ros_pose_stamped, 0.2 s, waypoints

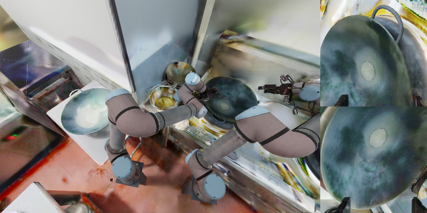R 663 -585 320, 48 57 -67, -25 82 52, 88. L 572 -234 267, 28 -58 -77, -21 74 -64, 88. Camera -82 24 1027, 55 10 -83, 18 -98 0
right_pose: {position: {x: 0.6632, y: -0.5846, z: 0.3197}, orientation: {x: -0.045, y: 0.913, z: 0.298, w: 0.275}}
right_gripper: {position: 0.0876}
left_pose: {position: {x: 0.5724, y: -0.2335, z: 0.2670}, orientation: {x: -0.147, y: 0.928, z: -0.328, w: 0.098}}
left_gripper: {position: 0.0876}

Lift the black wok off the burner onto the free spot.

right_pose: {position: {x: 0.7048, y: -0.6418, z: 0.2474}, orientation: {x: -0.034, y: 0.887, z: 0.347, w: 0.301}}
left_pose: {position: {x: 0.5724, y: -0.2335, z: 0.2668}, orientation: {x: -0.147, y: 0.928, z: -0.328, w: 0.098}}
